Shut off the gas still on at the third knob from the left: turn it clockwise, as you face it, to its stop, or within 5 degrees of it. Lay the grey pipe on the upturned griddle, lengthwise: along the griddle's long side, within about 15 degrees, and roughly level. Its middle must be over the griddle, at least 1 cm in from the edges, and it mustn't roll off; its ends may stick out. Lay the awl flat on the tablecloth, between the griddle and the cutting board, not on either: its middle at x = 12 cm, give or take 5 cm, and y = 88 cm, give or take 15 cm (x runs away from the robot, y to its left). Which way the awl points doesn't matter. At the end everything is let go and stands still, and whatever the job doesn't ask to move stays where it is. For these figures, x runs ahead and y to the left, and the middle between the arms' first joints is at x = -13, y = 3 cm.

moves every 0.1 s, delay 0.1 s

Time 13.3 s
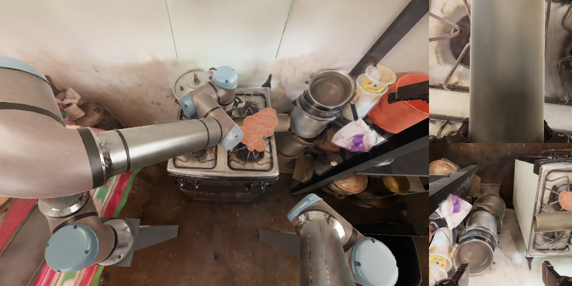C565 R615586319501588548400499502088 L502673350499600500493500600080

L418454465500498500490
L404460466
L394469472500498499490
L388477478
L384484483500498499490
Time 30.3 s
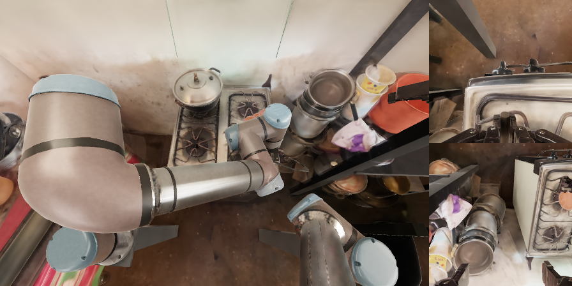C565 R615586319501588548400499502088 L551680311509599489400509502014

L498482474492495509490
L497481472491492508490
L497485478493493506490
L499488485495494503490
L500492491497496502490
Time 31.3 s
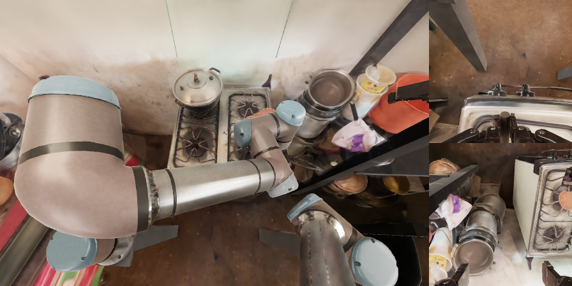C565 R615586319501588548400499502088 L550675303501598480400499493014

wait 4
L500488500502502499490
L499476499503504499490
L485466501506506498490
L471460503507508498490
L444464507509510498490
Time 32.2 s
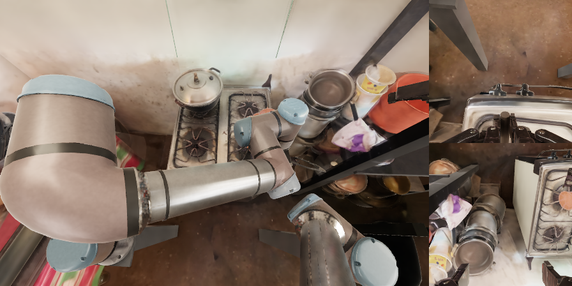C565 R615586319501588548400499502088 L549668303502599483400501497014

L420471511510511498490
L401479513510511498490
L389485516510511498490
L383491515509510498490
L380495514509509498490
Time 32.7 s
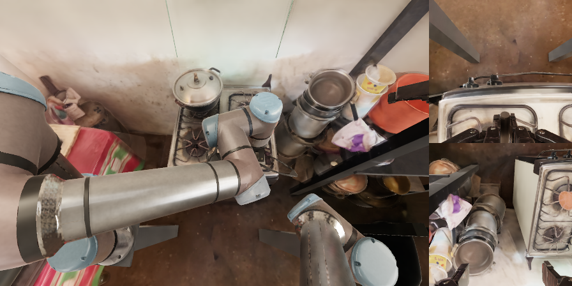C565 R615586319501588548400499502088 L523660306503600493400503508014

L378498513508509498490
L378500512508508498490
L377501511508508498490
L377502511508508499490
L377502511508508499490
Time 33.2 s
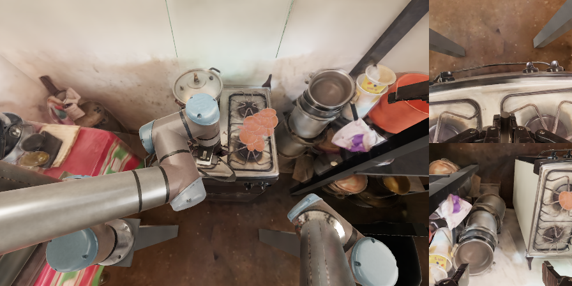C565 R615586319501588548400499502088 L487659310505600501402505518014

L377502511507508499490
L377503510507508499490
L378503510507508498490
L378503509507508498490
L378503508507508498490
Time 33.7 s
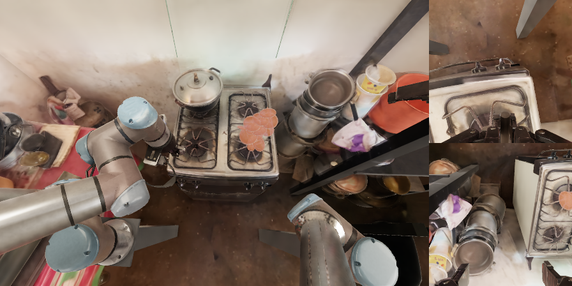C565 R615586319501588548400499502088 L450659314508599509404505526014

L378503506508508499490
L378504503508508499490
L378504500508508499490
L378505497507508499490
L378505494507508498490
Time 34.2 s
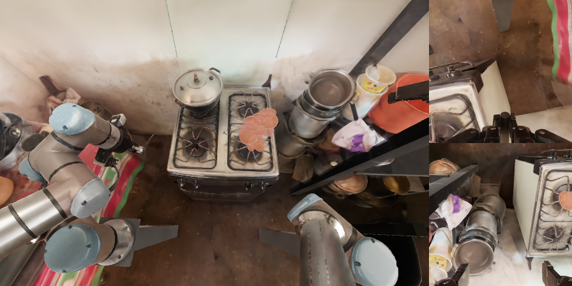C565 R615586319501588548400499502088 L413659316510598516406504535014

L378506492506507498490
L378507488506507498490
L379507486506506499490
L379508482505506499490
L380508480505505499490
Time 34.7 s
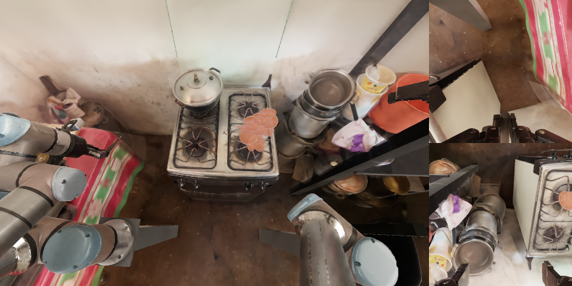C565 R615586319501588548400499502088 L377661313513597521409503542014

L380509478505505499490
L380510475505505499490
L380510473505505499490
L381511471505505499490
L381511469505505499490
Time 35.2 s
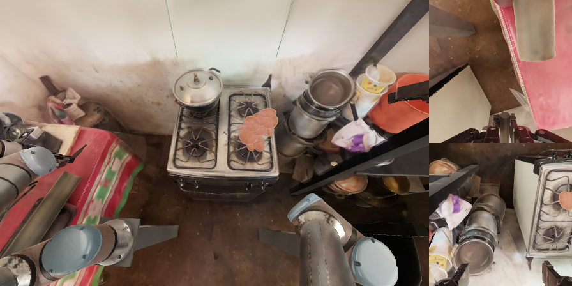C565 R615586319501588548400499502088 L341663307516595525412502547014

L381512469505505498490
L382515468505505498490
L382517468505505498490
L394536470504504498490
L404555473503504499490
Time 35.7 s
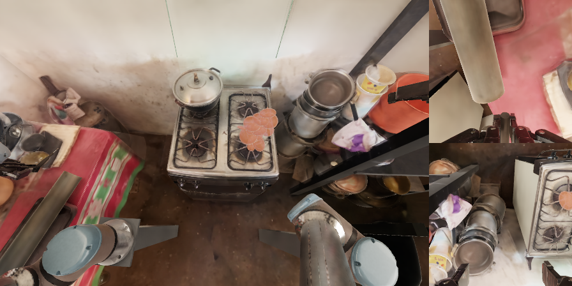C565 R615586319501588548400499502088 L306667298518594530414500552014

L430579480502503499490
L451598486
L471604492
L483605495
L491587497
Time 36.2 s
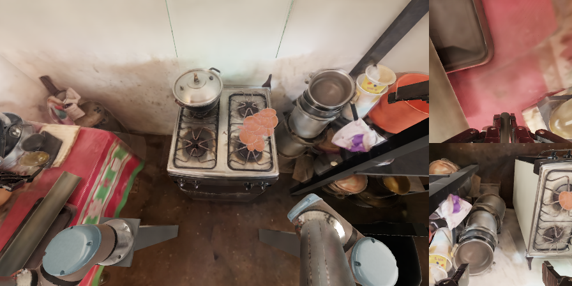C565 R615586319501588548400499502088 L288692294519593531416500554014

L497570497
L500552497
L501539498
L501526498
L501517498
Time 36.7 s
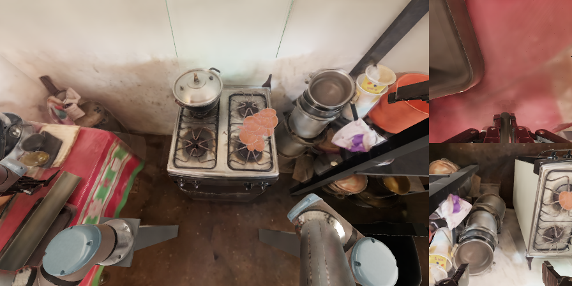C565 R615586319501588548400499502088 L286710294519593531416500554014

L501510498
L501506499
L501503499
hold
hold
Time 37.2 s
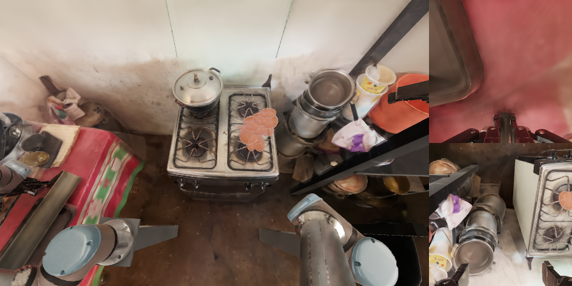C565 R615586319501588548400499502088 L287712293520593531416500554014

hold
hold
L500498500500500500518
L500498500500500500518
L500488500500500500522
L500479500500500500522
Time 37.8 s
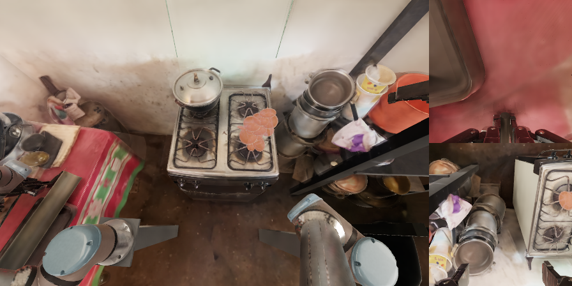C565 R615586319501588548400499502088 L287712293520593531416500554015

L500456500500500500534
L500436500500500500518
L500419500500500500540
L499408501500500500540
L500416500500500500540
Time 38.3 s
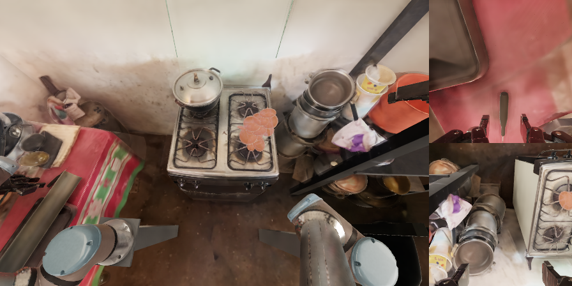C565 R615586319501588548400499502088 L287696293520593530416501554049

L500427500500500500539
L500449500500500501530
L500468500500500501515
L500483500500500501509
L499492500
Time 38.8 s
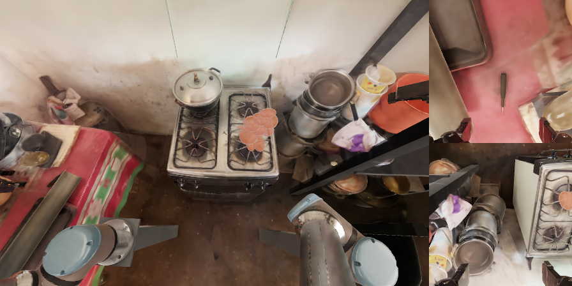C565 R615586319501588548400499502088 L287678293520593531416500554088

L499496501
L499498501
hold
hold
hold
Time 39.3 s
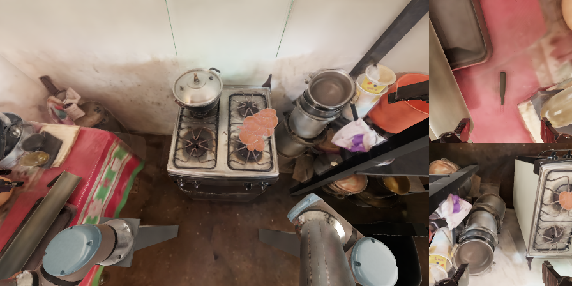C565 R615586319501588548400499502088 L287677293519593530416500554088

hold
hold
hold
hold
hold
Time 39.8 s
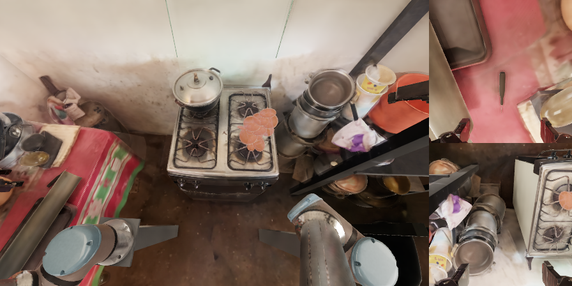C565 R615586319501588548400499502088 L287677293519593530416500554088

hold
hold
hold
hold
hold
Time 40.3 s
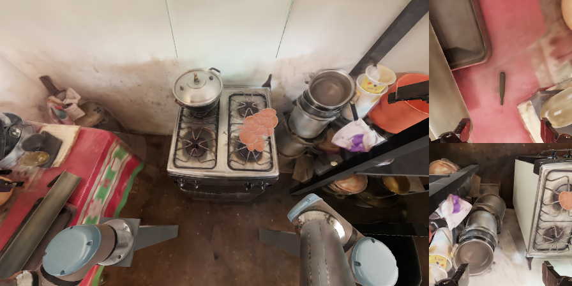C565 R615586319501588548400499502088 L287677293519593530416500554088

done
